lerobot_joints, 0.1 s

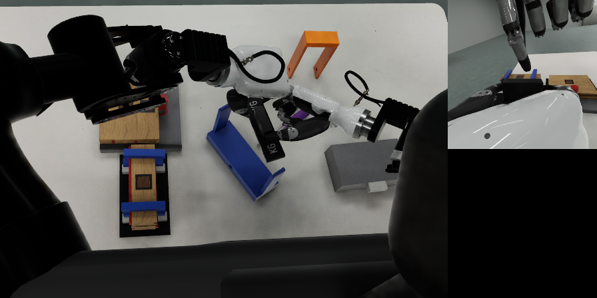R joints 29 -28 35 89 -63 9 2, 356 -13 182, -25 97 -9, 96 23 -12, 53, tips -36 108 225, -28 176 204, -40 120 159, -60 125 150, -80 130 142. L joints -98 29 21 -92 96 4 -16, 362 -3 218, -18 -27 -95, 27 -94 22, 38, tips 36 118 224, 31 172 207, 41 123 159, 61 128 151, 82 134 144. Camera 5 181 879, 39 -16 -91, -6 -99 14
{"right_j1.pos": 29.3, "right_j2.pos": -27.6, "right_j3.pos": 34.7, "right_j4.pos": 89.4, "right_j5.pos": -62.7, "right_j6.pos": 8.8, "right_j7.pos": 2.0, "right_grip.pos": 55, "right_thumb_x.pos": -35.7, "right_thumb_y.pos": 107.5, "right_thumb_z.pos": 224.6, "right_index_x.pos": -28.3, "right_index_y.pos": 176.3, "right_index_z.pos": 203.6, "right_middle_x.pos": -39.6, "right_middle_y.pos": 120.0, "right_middle_z.pos": 158.7, "right_ring_x.pos": -60.1, "right_ring_y.pos": 125.1, "right_ring_z.pos": 150.1, "right_little_x.pos": -80.3, "right_little_y.pos": 130.0, "right_little_z.pos": 142.2, "left_j1.pos": -98.3, "left_j2.pos": 28.7, "left_j3.pos": 20.7, "left_j4.pos": -91.9, "left_j5.pos": 96.1, "left_j6.pos": 4.5, "left_j7.pos": -15.7, "left_grip.pos": 41, "left_thumb_x.pos": 36.0, "left_thumb_y.pos": 118.3, "left_thumb_z.pos": 223.8, "left_index_x.pos": 30.7, "left_index_y.pos": 172.0, "left_index_z.pos": 207.4, "left_middle_x.pos": 40.9, "left_middle_y.pos": 122.6, "left_middle_z.pos": 159.0, "left_ring_x.pos": 61.3, "left_ring_y.pos": 127.7, "left_ring_z.pos": 150.8, "left_little_x.pos": 81.6, "left_little_y.pos": 134.4, "left_little_z.pos": 144.4}

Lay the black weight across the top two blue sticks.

{"right_j1.pos": 29.3, "right_j2.pos": -27.6, "right_j3.pos": 34.7, "right_j4.pos": 89.4, "right_j5.pos": -62.7, "right_j6.pos": 8.8, "right_j7.pos": 2.0, "right_grip.pos": 5, "right_thumb_x.pos": -35.7, "right_thumb_y.pos": 107.5, "right_thumb_z.pos": 224.6, "right_index_x.pos": -28.3, "right_index_y.pos": 176.2, "right_index_z.pos": 203.6, "right_middle_x.pos": -39.5, "right_middle_y.pos": 120.0, "right_middle_z.pos": 158.6, "right_ring_x.pos": -60.1, "right_ring_y.pos": 125.1, "right_ring_z.pos": 150.1, "right_little_x.pos": -80.2, "right_little_y.pos": 129.9, "right_little_z.pos": 142.1, "left_j1.pos": -98.3, "left_j2.pos": 27.8, "left_j3.pos": 20.5, "left_j4.pos": -91.4, "left_j5.pos": 96.8, "left_j6.pos": 4.3, "left_j7.pos": -16.0, "left_grip.pos": 46, "left_thumb_x.pos": 36.1, "left_thumb_y.pos": 118.9, "left_thumb_z.pos": 223.6, "left_index_x.pos": 30.8, "left_index_y.pos": 171.7, "left_index_z.pos": 207.4, "left_middle_x.pos": 40.9, "left_middle_y.pos": 122.6, "left_middle_z.pos": 159.0, "left_ring_x.pos": 61.3, "left_ring_y.pos": 127.7, "left_ring_z.pos": 150.8, "left_little_x.pos": 81.6, "left_little_y.pos": 134.4, "left_little_z.pos": 144.4}
